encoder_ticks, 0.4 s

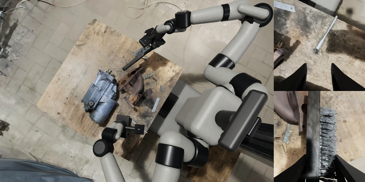R joints 47 110 71 -138 71 36 -43, 378 -154 155, 16 55 -82, 96 -28 -1, 39. L joints -27 105 -35 -138 -3 -40 -73, 229 234 160, -32 -15 -94, -45 89 1, 35. Camera 258 120 1021, 4 -6 -100, -83 -56 0
2580,3298,2859,477,2853,2462,1555,39,1736,3247,1647,473,2012,1588,1221,35

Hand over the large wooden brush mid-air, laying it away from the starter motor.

2673,3626,2774,702,3113,2323,1864,0,1812,3233,1636,387,1694,1468,1328,36
